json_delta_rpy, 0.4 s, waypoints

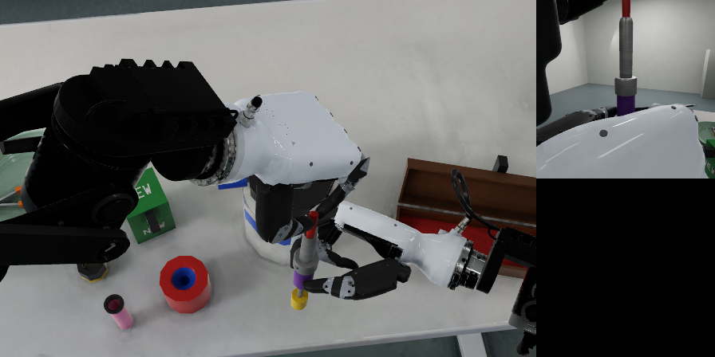R 316 12 229, -37 92 9, 93 37 1, 17, tips -26 119 184, -32 163 205, -38 125 157, -59 130 148, -79 136 140. L 317 3 361, -28 -16 -95, 57 -82 -4, 6, tips 10 124 195, 12 165 201, 23 127 151, 45 133 145, 66 138 140. Camera 82 64 888, 47 -4 -88, -8 -100 0

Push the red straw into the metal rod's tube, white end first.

{"right": {"position": {"x": 0.6, "y": -0.2, "z": 0.2}, "rotation": {"roll": -0.1, "pitch": 0.1, "yaw": 0.3}, "grip": 0.00, "thumb": {"thumb_x": 0.0, "thumb_y": -0.2, "thumb_z": 0.1}, "index": {"index_x": 0.0, "index_y": 0.1, "index_z": 0.0}}, "left": {"position": {"x": -0.4, "y": 0.3, "z": -16.1}, "rotation": {"roll": 0.2, "pitch": 0.0, "yaw": -0.1}, "grip": 0.00, "thumb": {"thumb_x": -0.1, "thumb_y": 0.0, "thumb_z": 0.0}, "index": {"index_x": 0.0, "index_y": -0.1, "index_z": 0.0}}}
